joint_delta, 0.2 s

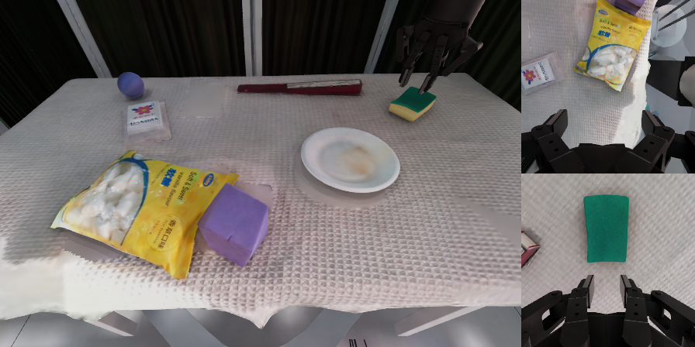R joints -2 18 -7 -128 4 146 -8, 543 -335 93, 1 0 -100, -74 -67 0, 31. L joints -1 -41 1 -154 0 112 44, 324 247 302, -2 -2 -100, -100 -2 2, 85. Camera 89 -31 319, 68 1 -74, 0 -100 -2

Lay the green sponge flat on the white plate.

R481537498567506470477541
